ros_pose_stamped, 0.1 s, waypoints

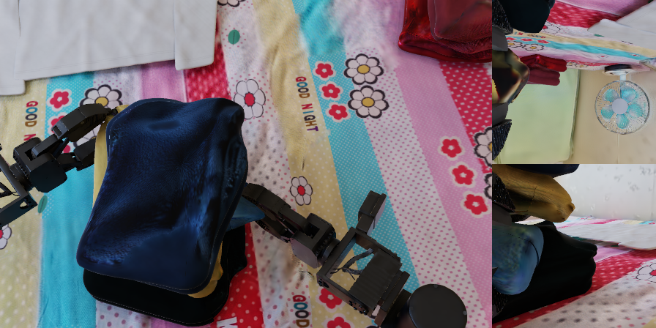R 445 -28 82, 68 70 -21, -14 -15 -98, 39. L 583 201 145, 59 -81 -8, 4 -6 100, 52. Camera 155 2 819, 44 -4 -90, -8 -100 0
right_pose: {position: {x: 0.4452, y: -0.0279, z: 0.0818}, orientation: {x: -0.721, y: 0.291, z: -0.239, w: 0.582}}
right_gripper: {position: 0.0386}
left_pose: {position: {x: 0.5826, y: 0.2013, z: 0.1449}, orientation: {x: 0.698, y: 0.226, z: 0.212, w: 0.646}}
left_gripper: {position: 0.0523}

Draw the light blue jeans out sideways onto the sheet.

right_pose: {position: {x: 0.4448, y: -0.0278, z: 0.0818}, orientation: {x: -0.722, y: 0.293, z: -0.236, w: 0.581}}
right_gripper: {position: 0.0000}
left_pose: {position: {x: 0.5818, y: 0.2012, z: 0.1429}, orientation: {x: 0.701, y: 0.226, z: 0.208, w: 0.644}}
left_gripper: {position: 0.0000}
